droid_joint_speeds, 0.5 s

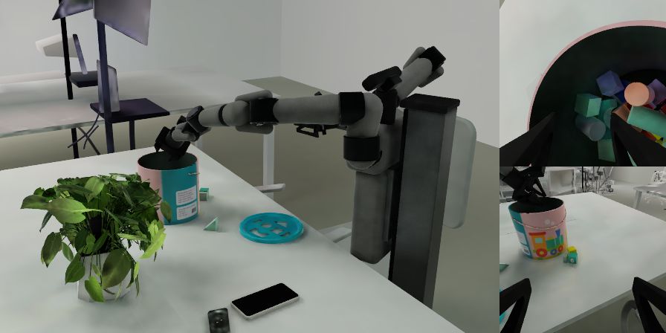R joints -21 126 -45 -145 80 -39 -18, 402 -224 254, 78 61 -15, 62 -79 -1, 89. L joints -86 26 -84 -53 48 18 -22, 673 180 204, 68 -19 -71, -69 -48 -54, 45. Camera -660 1527 845, 55 -76 -34, -81 -59 0

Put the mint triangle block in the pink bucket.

[0.00, 0.00, 0.00, 0.00, 0.00, 0.00, 0.00, 0.01, -0.24, 0.22, -0.14, -0.52, 0.23, 0.17, 0.15, 0.40]
